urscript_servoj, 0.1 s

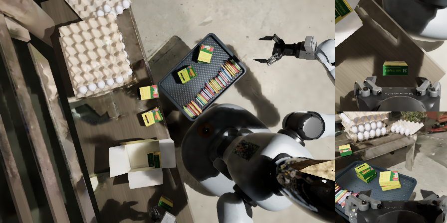R joints -144 50 111 124 57 -28 -47, 297 -431 175, 74 34 -57, 41 -91 -2, 102. L joints 36 56 21 -128 -39 -3 62, 152 448 148, -4 -5 -100, -98 -17 5, 86. Camera 404 111 1242, 3 -4 -100, -78 -63 0
servoj([-2.5188, 0.8703, 1.9323, 2.1590, 1.0013, -0.4964, -0.8175]) # right
rq_move(0) # right
servoj([0.6278, 0.9843, 0.3693, -2.2328, -0.6874, -0.0508, 1.0781]) # left
rq_move(40) # left

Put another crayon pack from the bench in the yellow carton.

servoj([0.6570, 0.9315, 0.4089, -2.2516, -0.6436, -0.0162, 1.0123]) # left
rq_move(39) # left
